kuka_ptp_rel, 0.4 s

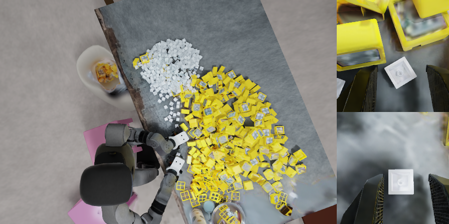R joints -43 -37 59 -12 49 42 -3, 245 21 32, 31 61 -73, 89 -46 -1, 29. L joints -10 0 -12 -20 -47 47 73, 276 130 36, 58 34 -74, 50 -86 0, 32. Camera 197 158 1062, 0 9 -100, 100 1 0

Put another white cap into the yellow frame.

R: PTP_REL {A1 -0.11, A2 1.21, A3 1.28, A4 3.13, A5 -1.97, A6 -2.17, A7 1.47}
R: GRIP(28.4)
L: PTP_REL {A1 0.67, A2 0.45, A3 -1.00, A4 3.51, A5 2.07, A6 -3.70, A7 -3.19}
L: GRIP(33.2)
